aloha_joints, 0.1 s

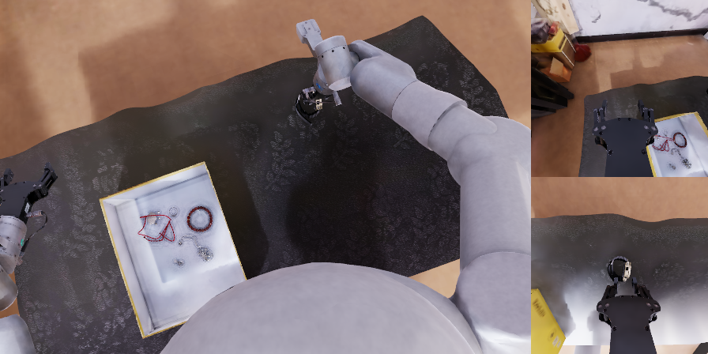R joints 48 27 -77 -50 102 49 -32, 477 -250 80, 11 0 -99, -1 -100 0, 32. L joints 17 33 -12 -104 -26 39 -16, 456 365 265, 78 -15 -60, -17 -99 2, 69. Camera 142 -6 1194, 17 -6 -98, -32 -95 0
[0.291, 0.579, -0.211, -1.818, -0.458, 0.674, -0.282, 1.00, 0.845, 0.478, -1.342, -0.869, 1.777, 0.858, -0.563, 0.47]

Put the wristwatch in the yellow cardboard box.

[0.291, 0.579, -0.211, -1.818, -0.458, 0.674, -0.282, 1.00, 0.846, 0.467, -1.345, -0.837, 1.766, 0.853, -0.541, 0.50]
